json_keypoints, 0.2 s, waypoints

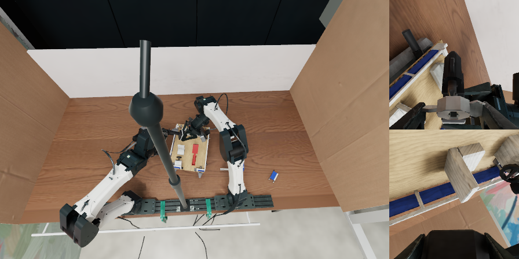R 310 -5 183, -33 71 -62, -90 -5 43, 49. L 284 88 244, 77 -34 -55, 42 -38 82, 48. Camera -149 -35 1010, 51 -3 -86, -5 -100 0
{"right": {"points": [349.5, -89.5, 257.7, 340.7, -2.9, 168.2, 278.3, -6.2, 197.9]}, "left": {"points": [192.1, 128.8, 309.6, 298.1, 75.1, 271.9, 269.9, 101.2, 216.2]}}

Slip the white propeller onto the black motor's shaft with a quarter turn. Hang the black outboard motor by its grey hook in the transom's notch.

{"right": {"points": [349.5, -89.5, 257.7, 320.9, -3.9, 177.6, 298.1, -5.1, 188.4]}, "left": {"points": [195.4, 129.6, 304.4, 292.6, 87.7, 246.8, 282.7, 96.3, 228.4]}}
